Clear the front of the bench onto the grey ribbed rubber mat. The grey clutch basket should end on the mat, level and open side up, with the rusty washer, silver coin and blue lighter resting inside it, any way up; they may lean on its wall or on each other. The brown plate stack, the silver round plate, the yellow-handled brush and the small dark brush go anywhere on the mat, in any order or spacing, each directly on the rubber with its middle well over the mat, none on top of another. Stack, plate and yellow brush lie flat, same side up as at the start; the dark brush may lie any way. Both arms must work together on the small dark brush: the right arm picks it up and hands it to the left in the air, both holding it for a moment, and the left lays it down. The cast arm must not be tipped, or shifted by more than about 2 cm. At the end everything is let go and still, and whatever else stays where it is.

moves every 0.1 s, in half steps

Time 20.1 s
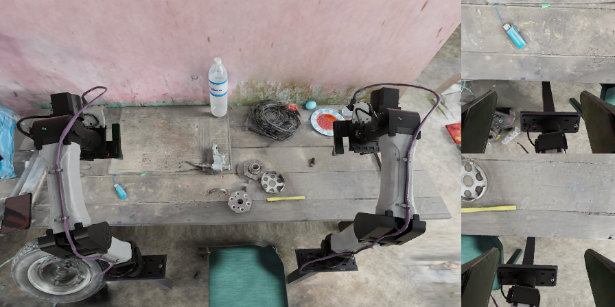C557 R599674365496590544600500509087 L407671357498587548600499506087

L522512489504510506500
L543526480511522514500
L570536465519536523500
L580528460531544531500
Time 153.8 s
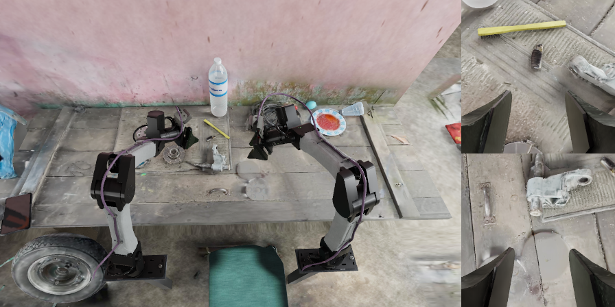C557 R521705386415552509511501599055 L465720416573537558563498422056

L502468498510508498500
L500468498508508496500
L502468498508508496500
L500468498508508498500
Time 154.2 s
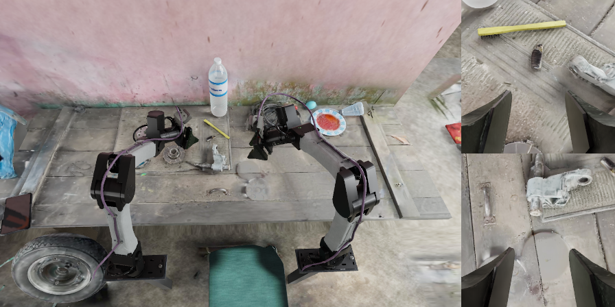C557 R521705386415552509511501599055 L465720416573537558563498422056

L500468498510508498500
L502466498508508496500
L500468498508508496500
L500468498508508496500
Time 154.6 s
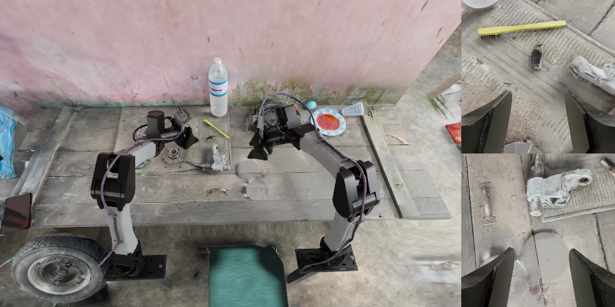C557 R521705386415552509511501599055 L465720416573537558563498422056

L502468498508508496500
L502468498508508496500
L500466498508508496500
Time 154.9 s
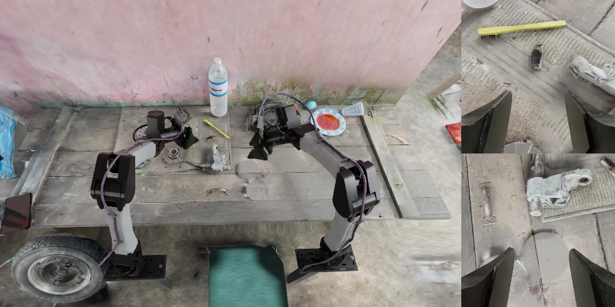C557 R521705386415552509511501599055 L465720416573537558563498422056

L500468498508508496500
L502468498508508496500
L502468498508508496500
L500466498508508496500
L500466498508508496500
L502468498508508496500
L502468498508508496500
L502466498508508496500
L500466498508508496500
L500466498508508496500
L502468498508508496500
L502468498508508496500
L502468498508508496500
L500466498508508496500
done
